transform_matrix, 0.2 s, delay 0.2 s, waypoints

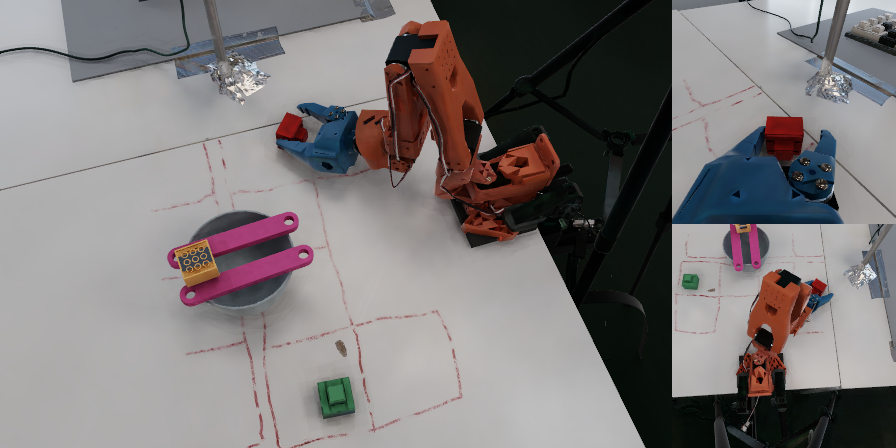R 175 -147 21, 73 -58 -37, -62 -79 2, 46. Camera 256 298 659, -13 -44 -89, -96 29 0
matrix: 0.302 -0.619 0.725 0.175 -0.216 -0.785 -0.580 -0.147 0.928 0.018 -0.371 0.021; gripper: 0.046

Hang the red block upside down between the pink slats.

matrix: 0.499 -0.622 0.604 0.178 -0.375 -0.783 -0.496 -0.146 0.781 0.022 -0.624 0.025
